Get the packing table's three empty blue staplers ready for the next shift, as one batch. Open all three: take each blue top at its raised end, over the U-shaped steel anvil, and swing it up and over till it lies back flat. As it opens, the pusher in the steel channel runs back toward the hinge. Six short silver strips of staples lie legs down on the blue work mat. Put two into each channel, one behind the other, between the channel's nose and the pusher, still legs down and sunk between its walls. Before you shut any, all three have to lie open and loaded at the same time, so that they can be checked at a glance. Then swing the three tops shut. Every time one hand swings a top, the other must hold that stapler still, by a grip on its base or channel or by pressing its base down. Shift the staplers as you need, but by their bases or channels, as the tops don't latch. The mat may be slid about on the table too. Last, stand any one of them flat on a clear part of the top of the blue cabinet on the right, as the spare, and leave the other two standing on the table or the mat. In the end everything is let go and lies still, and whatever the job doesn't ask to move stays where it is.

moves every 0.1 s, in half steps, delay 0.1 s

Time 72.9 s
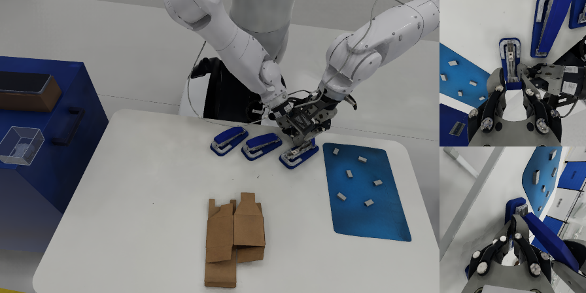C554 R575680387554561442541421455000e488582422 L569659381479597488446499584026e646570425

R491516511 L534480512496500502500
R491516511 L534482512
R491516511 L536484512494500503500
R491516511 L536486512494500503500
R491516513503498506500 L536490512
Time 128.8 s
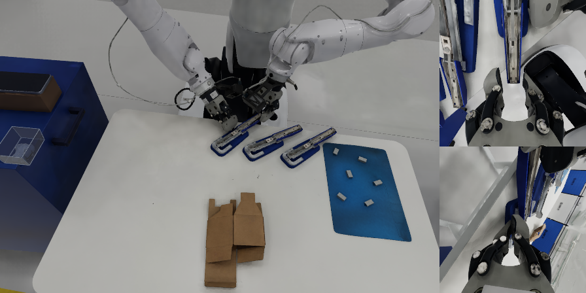C554 R519680401558563448547422458000e447570427 L540679415475594477433500574037e632601437

R487478512 L534454496502496500500
R482482514 L550462480502492498500e544482517
R478486519 L561472469502492498500e547482523
R478492517 L555484471504492498500
R478498519 L557490469504492498495
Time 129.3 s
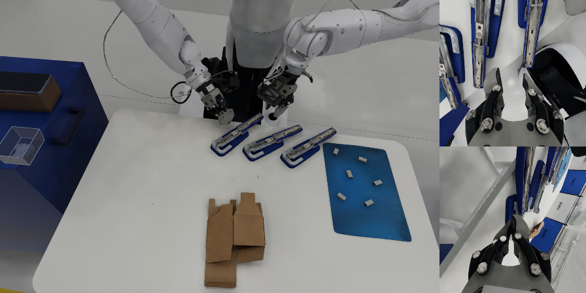C554 R515676405558563448547422458000e443566428 L551670412477595478430500571037e642596439

R474502519 L560490467502492498495
R473504523 L565488458500492498500
R475504523 L564490460502492498500
R476506521e480504517 L565492458502490498500
R478506521e480506517 L565496456502490498500
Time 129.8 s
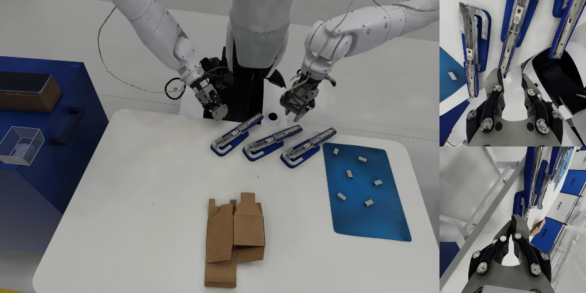C554 R510676409558563448547422458000e440565430 L566668404480596479425499567033e651589442

R480506518 L565498456502492498495
R482506518 L567498456502492498495
R482506516 L567498456502490496500
R484506516 L567500456502490496500e516490516
R486504514 L565502458502492498500e514492516
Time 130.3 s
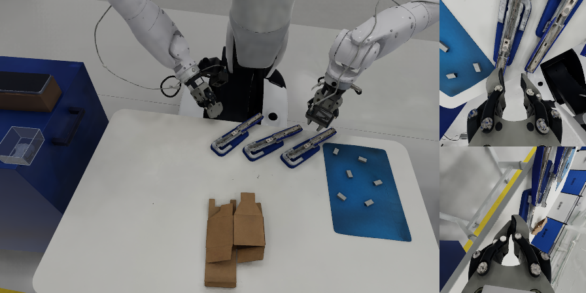C554 R506677413558563448547422458000e437566432 L582668394484597481421499561029e657584445

R486502514 L562506464502490498500
R487502512 L557510467502490496500
R489502509 L549510470502494498500
R491500507 L543508473502494498500
R495500507 L528504481
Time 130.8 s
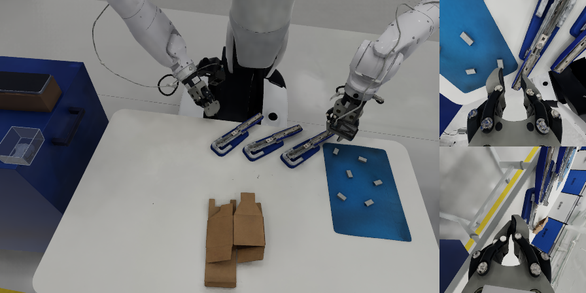C554 R504677415557563448547422458000e436566433 L595670386487597482417500556029e659582447

R497500504 L518508486
L519510488500498500500
L519512488
L515510490500496500500
L511508493
